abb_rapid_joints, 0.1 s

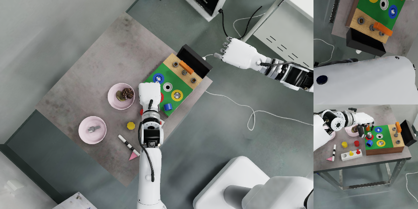R joints -48 -57 22 -123 44 5 48, 505 -231 211, 40 23 -88, 77 44 47, 28, tips -39 125 189, -45 172 208, -50 121 152, -70 125 143, -91 131 136. L joints -80 23 -59 -76 -25 0 -42, 574 17 104, -3 -31 -95, 77 -62 17, 40, tips 21 91 202, 22 166 214, 33 118 159, 55 122 155, 77 127 151. Camera 441 145 1001, 12 -11 -99, -69 -73 0
T_ROB_R: MoveAbsJ [-48.5,-57.3,22.0,-123.1,44.0,5.4,48.0], vmax, fine, tool0;
T_ROB_R: g_MoveTo 28.4;
T_ROB_R: Set_thumb [-39.1,125.1,189.5];
T_ROB_R: Set_index [-44.8,171.8,207.5];
T_ROB_R: Set_middle [-50.0,121.4,152.0];
T_ROB_R: Set_ring [-70.2,124.8,143.0];
T_ROB_R: Set_little [-91.1,130.6,136.0];
T_ROB_L: MoveAbsJ [-79.9,23.0,-59.4,-75.8,-24.6,0.3,-42.0], vmax, fine, tool0;
T_ROB_L: g_MoveTo 39.6;
T_ROB_L: Set_thumb [21.2,91.2,202.0];
T_ROB_L: Set_index [22.0,166.2,214.2];
T_ROB_L: Set_middle [33.0,118.1,159.2];
T_ROB_L: Set_ring [54.9,121.9,154.7];
T_ROB_L: Set_little [76.6,126.6,150.8];

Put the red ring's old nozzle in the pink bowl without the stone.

T_ROB_R: g_MoveTo 33.2;
T_ROB_R: Set_thumb [-39.0,126.0,189.2];
T_ROB_R: Set_index [-44.9,170.9,207.5];
T_ROB_L: MoveAbsJ [-78.5,22.8,-59.9,-75.8,-25.2,0.3,-40.9], vmax, fine, tool0;
T_ROB_L: g_MoveTo 41.3;
T_ROB_L: Set_thumb [21.2,91.6,202.0];
T_ROB_L: Set_index [22.0,165.8,214.2];
